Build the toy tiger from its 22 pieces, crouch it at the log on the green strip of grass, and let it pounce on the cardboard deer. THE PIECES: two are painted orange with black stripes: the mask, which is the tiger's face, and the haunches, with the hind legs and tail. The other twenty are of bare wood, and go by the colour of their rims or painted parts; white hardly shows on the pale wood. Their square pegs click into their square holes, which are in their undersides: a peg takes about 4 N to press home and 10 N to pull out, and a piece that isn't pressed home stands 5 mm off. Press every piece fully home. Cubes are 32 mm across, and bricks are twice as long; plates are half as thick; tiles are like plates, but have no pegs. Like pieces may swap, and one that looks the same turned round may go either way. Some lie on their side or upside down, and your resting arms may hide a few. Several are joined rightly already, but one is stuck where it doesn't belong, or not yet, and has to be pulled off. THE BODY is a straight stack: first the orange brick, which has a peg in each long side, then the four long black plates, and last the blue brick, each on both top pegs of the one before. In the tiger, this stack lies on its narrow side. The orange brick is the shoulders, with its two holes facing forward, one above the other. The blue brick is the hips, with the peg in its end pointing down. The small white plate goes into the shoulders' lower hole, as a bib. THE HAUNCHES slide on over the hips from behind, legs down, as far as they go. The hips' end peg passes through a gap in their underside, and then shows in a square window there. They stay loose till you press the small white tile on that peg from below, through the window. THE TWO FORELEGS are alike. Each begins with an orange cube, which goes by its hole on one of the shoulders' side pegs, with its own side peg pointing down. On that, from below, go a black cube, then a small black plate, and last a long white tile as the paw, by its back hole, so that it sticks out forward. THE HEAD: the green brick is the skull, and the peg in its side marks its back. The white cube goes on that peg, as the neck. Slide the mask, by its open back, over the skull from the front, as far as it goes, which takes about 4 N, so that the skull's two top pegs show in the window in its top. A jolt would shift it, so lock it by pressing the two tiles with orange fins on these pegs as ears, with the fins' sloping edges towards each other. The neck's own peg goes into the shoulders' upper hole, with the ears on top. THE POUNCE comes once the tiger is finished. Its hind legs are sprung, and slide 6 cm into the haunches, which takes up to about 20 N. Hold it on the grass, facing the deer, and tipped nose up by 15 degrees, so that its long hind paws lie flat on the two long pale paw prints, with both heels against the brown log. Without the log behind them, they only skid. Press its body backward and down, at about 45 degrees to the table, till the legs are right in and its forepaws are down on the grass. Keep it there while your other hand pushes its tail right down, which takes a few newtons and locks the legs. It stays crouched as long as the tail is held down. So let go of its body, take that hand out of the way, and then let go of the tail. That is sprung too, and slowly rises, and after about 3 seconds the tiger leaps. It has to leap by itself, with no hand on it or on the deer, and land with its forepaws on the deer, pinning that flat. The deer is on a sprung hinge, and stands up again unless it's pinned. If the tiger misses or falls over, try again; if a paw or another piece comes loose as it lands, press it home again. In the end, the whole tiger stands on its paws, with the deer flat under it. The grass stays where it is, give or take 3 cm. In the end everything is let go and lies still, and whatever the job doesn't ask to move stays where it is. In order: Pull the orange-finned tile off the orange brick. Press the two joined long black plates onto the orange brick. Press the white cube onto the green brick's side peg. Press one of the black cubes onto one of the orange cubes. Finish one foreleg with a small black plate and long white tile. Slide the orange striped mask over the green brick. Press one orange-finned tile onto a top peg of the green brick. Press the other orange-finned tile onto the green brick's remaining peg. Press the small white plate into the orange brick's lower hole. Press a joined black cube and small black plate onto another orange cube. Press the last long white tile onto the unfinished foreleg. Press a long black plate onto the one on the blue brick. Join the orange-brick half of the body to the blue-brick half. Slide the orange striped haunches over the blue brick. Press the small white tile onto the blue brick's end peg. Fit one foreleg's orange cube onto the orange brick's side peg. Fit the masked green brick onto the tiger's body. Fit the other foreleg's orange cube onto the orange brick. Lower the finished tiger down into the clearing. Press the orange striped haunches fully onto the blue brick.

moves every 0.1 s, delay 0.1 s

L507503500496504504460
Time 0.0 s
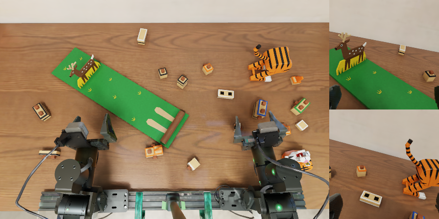C571 R568650298494511599596472509093 L447653295499511599598481503092

L513506499492508508460
L526509496485517515463
L535502494483524520480
L544494491484533524491
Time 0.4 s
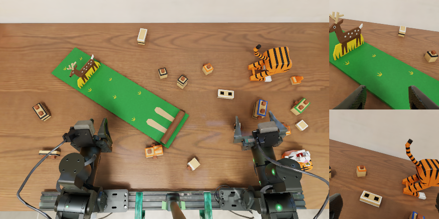C571 R568650298494511599596472509093 L450662294505528596599488498039

L548495488484538525500
L550496484485543525500
L550495482486546524500
L548492480488548521500
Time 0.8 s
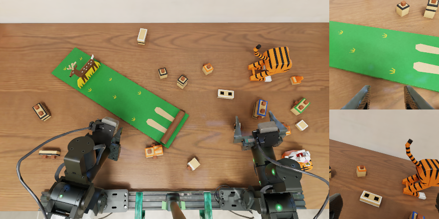C571 R568650298494511599596472509093 L465667288530562573590507457034

L548491478488549518500
L545490477490548514500
L542489477491547510500
L538488479493543506500
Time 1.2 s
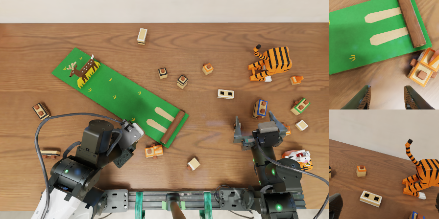C571 R568650298494511599596472509093 L476670280541581542563508423034

L535487482494539503500
L532495489497530500500
L530500496500522497500
L524503500502513497500
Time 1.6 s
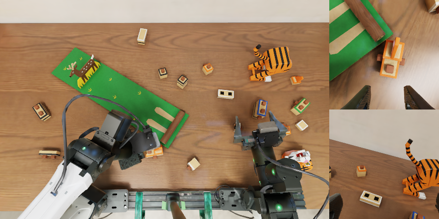C571 R568650298494511599596472509093 L484672274544588515533500406034

L519504501502508497500
L512501500501505497500
L506502498499503498500
L504501496499503499500
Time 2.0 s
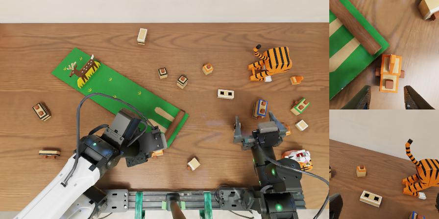C571 R568650298494511599596472509093 L489674275547587514526502403034

L504500497499503498500
L504500497499503498500
L504500497499503498500
L504500497499503499500
L504500497
L504500498
L504499498
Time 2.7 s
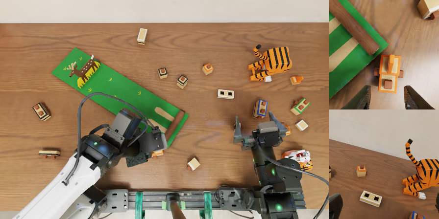C571 R568650298494511599596472509093 L489674275547587513526501403034

L504499498
L504498498
L504498498
L504498498
L504498498
L504498498
L503498498
L502499499
hold
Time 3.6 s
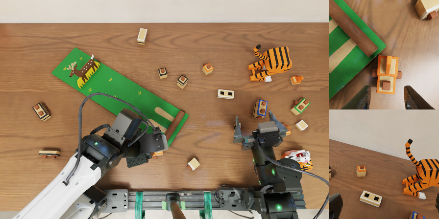C571 R568650298494511599596472509093 L490674274548587512524500403034

hold
L505506501501502499500
L509512502501504499500
L510521499499505500500
L510525498498505500500
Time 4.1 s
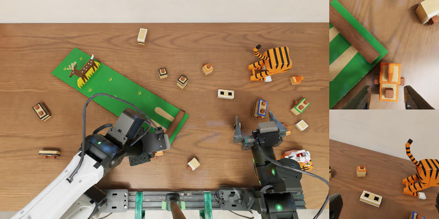C571 R568650298494511599596472509093 L492676276550586513522502402034

L509524497499503500500
L508521497
L506517497
L503514499498498502500
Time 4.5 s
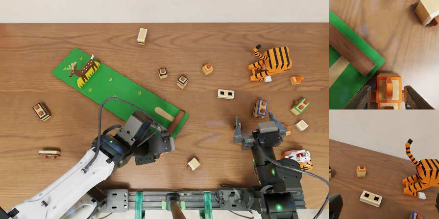C571 R568650298494511599596472509093 L497683276551585510516503401034

L500509499498497502500
L498506500498497502500
L497504500499497502500
L497504501499497501500
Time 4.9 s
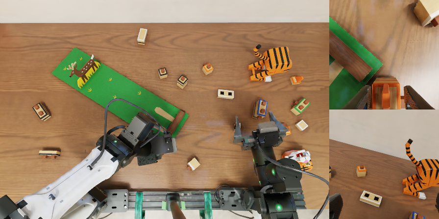C571 R568650298494511599596472509093 L498685275551586509515501401034

L497503501499497501500
L497503501499497501500
L497503501499497501500
L497503501499497502500
L497503501499497502500
L497503501499497501500
L497502501499497501500
L497502501499497501500
L497502501499497501500
L497502501499497501500
L497502501499497501500
L497502501499497501500
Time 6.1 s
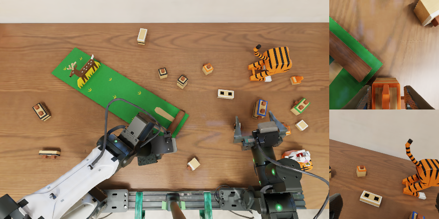C571 R568650298494511599596472509093 L498685275551586509516501401034

L497502501
L497502501
L498502501
L498502501
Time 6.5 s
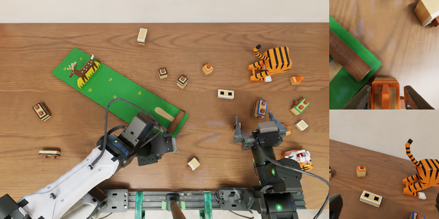C571 R568650298494511599596472509093 L498685275551586509517500401034

L498502501
L498502501
L498501501
L498501501
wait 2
R491501500496494502500 L499500501501500501466
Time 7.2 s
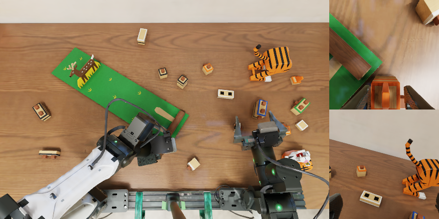C571 R568650298494511599596472509093 L497686275550586509518500402034

R482502499493489504500 L500500501501500501466
R466500496486479508500 L500500501501500500489
R454490493484471513500 L500500500500500500495
R443481489481465519500 L500489500500500500495
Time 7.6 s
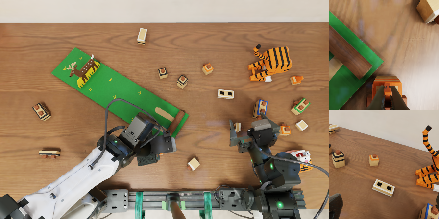C571 R563656297482525595595477523093 L497686275550586510518501402005

R438480484478462524500 L500478500500500500495
R439474480476462528500 L506460506494493497495
R442469478474463530500 L515445516489487493495
R448463478475466531500 L526439528482477488495
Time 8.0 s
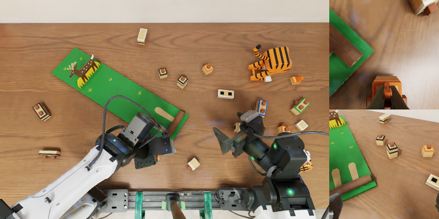C571 R544654293441544568579515559093 L495680273546589503523492403005

R454460479477468532500 L529446530472469487495
R461462484481474528500 L527455529465465487495
R465466489484479524500 L527456529462463487495
R470475494491486517500 L526454531461463487495
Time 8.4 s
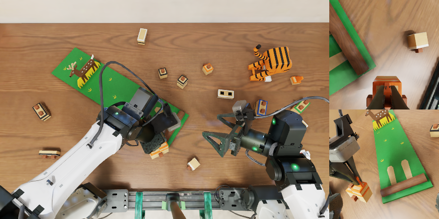C571 R533649290418540541557546568093 L501669281551586494548465419005

R474481497496491511500 L525454532460463488495
R481489498496496506500 L522457533461465488495
R486496499495498504500 L519459533462466489495
R493499501496500502500 L516462530465470490495
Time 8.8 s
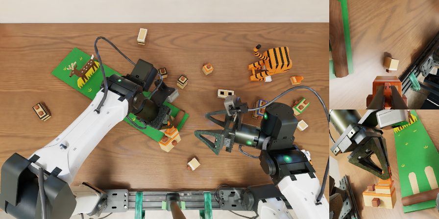C571 R526645289411532532545554571093 L506660290561577482568437463005

R497500501497501501500 L514464529468474490495
L511468525473479491495
L509471523477482492495
R498500499 L508475519483486493495
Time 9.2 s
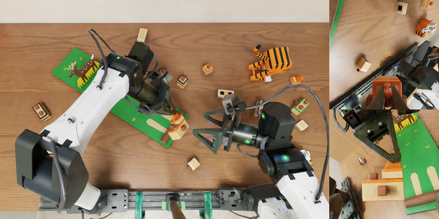C571 R525645290411532532545556569093 L509653298570567476570429505005

R498499499 L507477516487489493495
L505481511492493494495
L504484508496495495495
L503486507499497495495
